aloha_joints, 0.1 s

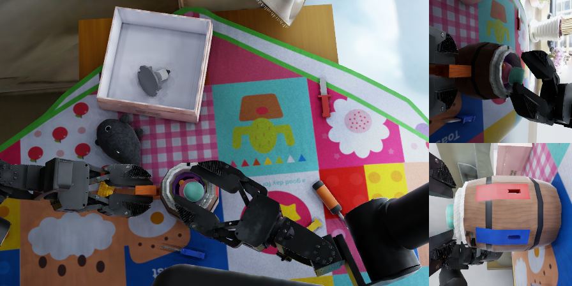R joints -71 -33 146 -104 137 43 49, 307 46 143, 56 80 -21, -82 57 -1, 44. L joints -10 48 -37 -84 18 -15 -64, 314 126 66, -8 -88 -47, -100 8 1, 16. Camera 144 16 1115, 23 -2 -97, -9 -100 0
[-0.174, 0.842, -0.640, -1.463, 0.308, -0.267, -1.124, 0.20, -1.241, -0.570, 2.541, -1.821, 2.387, 0.749, 0.858, 0.54]

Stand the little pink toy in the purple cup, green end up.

[-0.174, 0.842, -0.640, -1.463, 0.308, -0.267, -1.124, 0.00, -1.237, -0.569, 2.541, -1.818, 2.389, 0.749, 0.859, 0.55]
